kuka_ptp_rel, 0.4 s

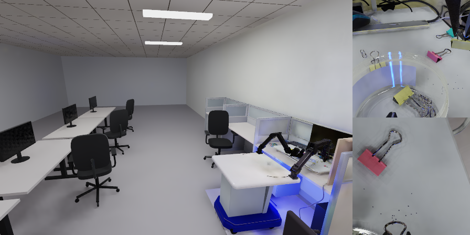R joints 12 132 138 -91 2 35, 452 -230 143, 6 -2 -100, -42 -91 -1, 12. L joints -68 121 72 31 -51 -16, 342 -124 134, 95 -23 -22, -23 -97 4, 0. Camera -1530 -1746 1122, 14 96 -24, 99 -14 0

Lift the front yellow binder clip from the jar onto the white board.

R: PTP_REL {A1 -0.51, A2 4.65, A3 0.20, A4 0.33, A5 0.47, A6 -0.95}
R: GRIP(8.3)
L: PTP_REL {A1 0.07, A2 0.01, A3 0.09, A4 -0.16, A5 -0.05, A6 0.05}
